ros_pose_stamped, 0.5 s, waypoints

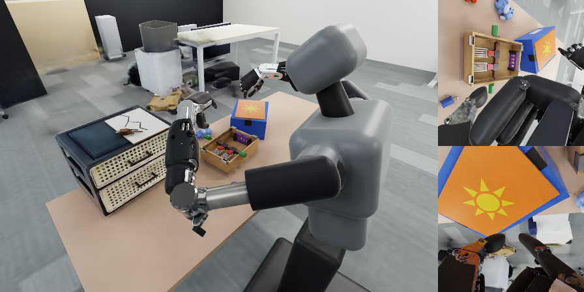R 479 -323 200, 42 -22 -88, 34 94 -7, 17, tips 23 30 158, 9 55 149, -2 34 79, -16 33 80, -26 24 71. L 403 54 281, 18 -68 -71, 7 -71 70, 60, tips -23 2 164, -11 75 149, 2 34 81, 17 33 81, 27 23 72. Camera -56 613 679, 49 -64 -59, -80 -61 0
right_pose: {position: {x: 0.4791, y: -0.3228, z: 0.2002}, orientation: {x: 0.160, y: 0.956, z: -0.077, w: 0.235}}
right_gripper: {position: 0.0168}
right_thumb: {thumb_x: 0.0232, thumb_y: 0.0302, thumb_z: 0.1580}
right_index: {index_x: 0.0090, index_y: 0.0551, index_z: 0.1486}
right_middle: {middle_x: -0.0019, middle_y: 0.0340, middle_z: 0.0794}
right_ring: {ring_x: -0.0161, ring_y: 0.0333, ring_z: 0.0799}
right_little: {little_x: -0.0257, little_y: 0.0243, little_z: 0.0713}
left_pose: {position: {x: 0.4034, y: 0.0536, z: 0.2812}, orientation: {x: 0.922, y: 0.066, z: 0.074, w: 0.375}}
left_gripper: {position: 0.0605}
left_thumb: {thumb_x: -0.0228, thumb_y: 0.0015, thumb_z: 0.1644}
left_index: {index_x: -0.0108, index_y: 0.0754, index_z: 0.1492}
left_middle: {middle_x: 0.0016, middle_y: 0.0338, middle_z: 0.0810}
left_ring: {ring_x: 0.0170, ring_y: 0.0326, ring_z: 0.0806}
left_little: {little_x: 0.0266, little_y: 0.0233, little_z: 0.0718}

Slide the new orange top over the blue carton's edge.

right_pose: {position: {x: 0.4787, y: -0.3507, z: 0.1429}, orientation: {x: 0.295, y: 0.953, z: -0.034, w: 0.056}}
right_gripper: {position: 0.0242}
right_thumb: {thumb_x: 0.0232, thumb_y: 0.0307, thumb_z: 0.1578}
right_index: {index_x: 0.0090, index_y: 0.0545, index_z: 0.1484}
left_pose: {position: {x: 0.4033, y: 0.0534, z: 0.2812}, orientation: {x: 0.922, y: 0.066, z: 0.074, w: 0.375}}
left_gripper: {position: 0.0662}
left_thumb: {thumb_x: -0.0228, thumb_y: 0.0016, thumb_z: 0.1644}
left_index: {index_x: -0.0108, index_y: 0.0749, index_z: 0.1492}
left_middle: {middle_x: 0.0016, middle_y: 0.0339, middle_z: 0.0809}
